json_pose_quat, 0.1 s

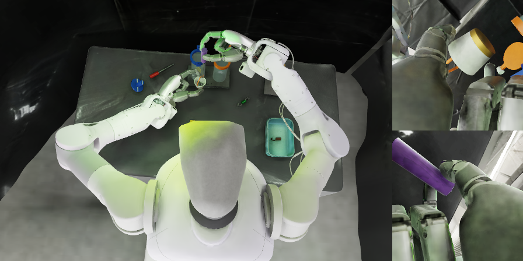R 485 36 440, -33 91 -27, -94 -34 -1, 16, tips -44 -82 196, -43 -106 196, -25 -78 96, -5 -81 91, 14 -87 81. L 489 46 204, 21 -95 -25, 98 21 1, 58, tips -53 62 199, -52 130 199, -26 76 99, -5 79 94, 13 84 83. Camera -35 50 1285, 29 0 -96, 4 -100 1
{"right": {"position": [0.485, 0.036, 0.440], "rotation": [0.349, -0.654, 0.455, 0.493], "gripper": 0.016, "thumb": [-0.044, -0.082, 0.196], "index": [-0.043, -0.106, 0.196], "middle": [-0.025, -0.078, 0.096], "ring": [-0.005, -0.081, 0.091], "little": [0.014, -0.087, 0.081]}, "left": {"position": [0.489, 0.046, 0.204], "rotation": [0.478, 0.497, 0.615, -0.382], "gripper": 0.058, "thumb": [-0.053, 0.062, 0.199], "index": [-0.052, 0.130, 0.199], "middle": [-0.026, 0.076, 0.099], "ring": [-0.005, 0.079, 0.094], "little": [0.013, 0.084, 0.083]}}

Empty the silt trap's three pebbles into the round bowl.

{"right": {"position": [0.484, 0.036, 0.440], "gripper": 0.000}, "left": {"position": [0.489, 0.044, 0.203], "rotation": [0.480, 0.499, 0.613, -0.381], "gripper": 0.046, "thumb": [-0.051, 0.067, 0.198], "index": [-0.051, 0.126, 0.199]}}
